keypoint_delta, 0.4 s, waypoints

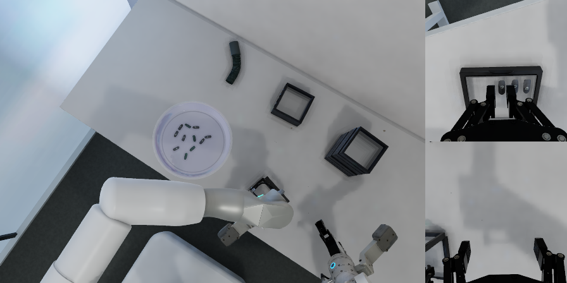R 310 1061 -109, 8 93 37, 63 24 -74, 72. L 129 1135 -33, 0 100 0, -66 0 75, 13. Camera 1158, 0 99 13, 100 0 0

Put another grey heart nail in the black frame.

R500500500500500500500500500 L498488503503500496498500503
